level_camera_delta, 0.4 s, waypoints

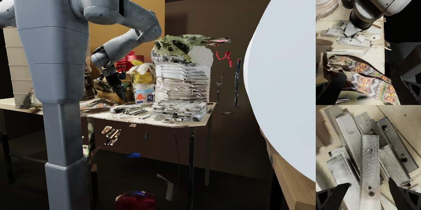R -205 161 1083, 37 90 23, 51 1 -86, 53. L -453 -80 1121, 54 81 -21, -37 1 -93, 59. Camera 248, 0 18 98, 100 0 0

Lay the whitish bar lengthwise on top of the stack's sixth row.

R505512501499501500496 L500500500500500500501
